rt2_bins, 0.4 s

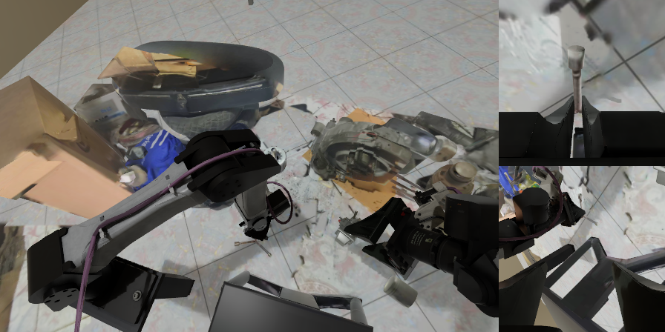R 227 -146 285, 35 61 -71, -24 -67 -70, 76. L 212 118 39, 11 5 -99, -5 -100 -6, 8. Camera 83 -15 821, 43 27 -86, 29 -94 -15

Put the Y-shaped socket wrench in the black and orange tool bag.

0 128 128 128 128 128 128 32 150 154 174 130 125 167 255
